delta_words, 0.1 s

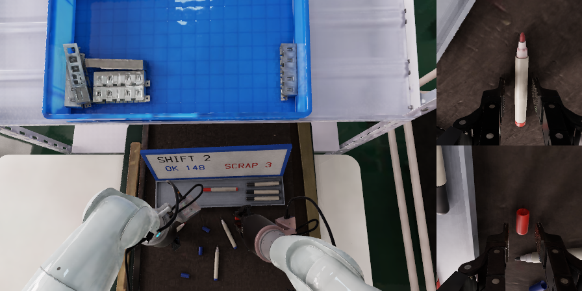R 18 825 -33, -28 94 17, 9 21 -97, 23. L -174 827 -70, -2 99 -11, 63 -7 -78, 24. Camera 871, -4 97 22, 100 5 0

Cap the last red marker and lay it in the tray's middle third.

R right 1 down 2 near 1 close 23 L right 1 down 1 close 24
